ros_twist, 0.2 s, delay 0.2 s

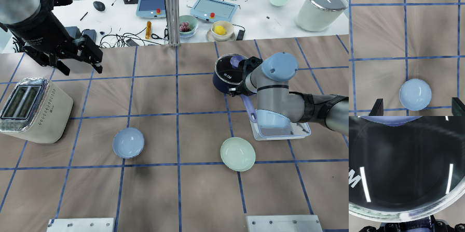R 601 -276 82, 33 -1 -94, -1 -100 0, 36. L 510 238 373, 8 -3 -100, 0 -100 3, 87. Camera 223 -14 696, 42 4 -91, -2 -100 -5

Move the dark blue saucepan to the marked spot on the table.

right_twist: {linear: {x: -0.001, y: 0.000, z: 0.003}, angular: {x: 0.00, y: 0.00, z: 0.00}}
right_gripper: {position: 0.000}
left_twist: {linear: {x: 0.000, y: 0.000, z: 0.000}, angular: {x: 0.00, y: 0.00, z: 0.00}}
left_gripper: {position: 0.087}
